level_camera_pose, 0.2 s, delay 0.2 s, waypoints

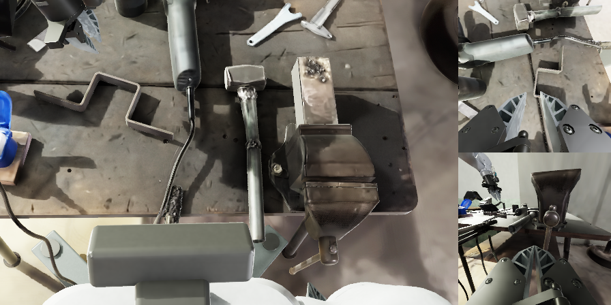R 235 829 121, -21 14 97, 98 0 21, 0. L -143 738 505, 39 92 -6, -13 -1 -99, 23. Camera 847, 11 91 39, 99 -12 0
R559707280479514597598500521000 L464685376539592494487499401023

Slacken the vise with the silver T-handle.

done
